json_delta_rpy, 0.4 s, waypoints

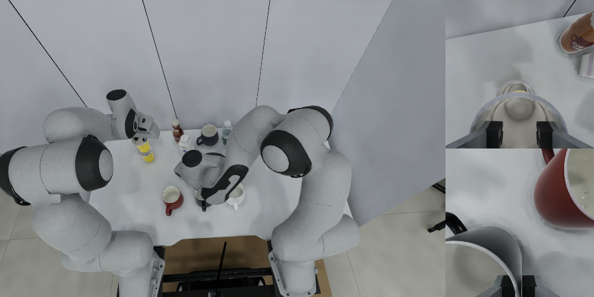R 291 73 80, 5 6 -100, 60 79 8, 6. L 500 315 181, 0 0 -100, -19 -98 0, 29. Camera -151 -41 1105, 53 -1 -85, -6 -100 -2

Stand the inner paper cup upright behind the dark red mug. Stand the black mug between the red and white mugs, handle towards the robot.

{"right": {"position": {"x": -0.5, "y": -1.6, "z": 1.2}, "rotation": {"roll": -0.2, "pitch": 0.0, "yaw": 0.1}, "grip": 0.43}, "left": {"position": {"x": -34.9, "y": -38.8, "z": 1.3}, "rotation": {"roll": 0.0, "pitch": 0.0, "yaw": 15.8}, "grip": 0.46}}
